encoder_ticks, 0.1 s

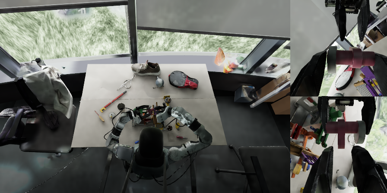R joints -110 -83 81 -20 38 -5 43, 276 -25 266, 28 75 -60, 56 38 74, 24. L joints -29 38 -8 -16 -14 -19 -40, 274 19 252, 33 -92 20, -57 -37 -73, 56. Camera -92 37 1154, 46 1 -89, 7 -100 2
792,1105,2969,1824,2485,1988,2534,24,1722,2479,1959,1861,1889,1832,1592,56

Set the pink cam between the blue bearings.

799,1128,2977,1825,2472,2006,2511,24,1722,2479,1959,1861,1889,1832,1592,15
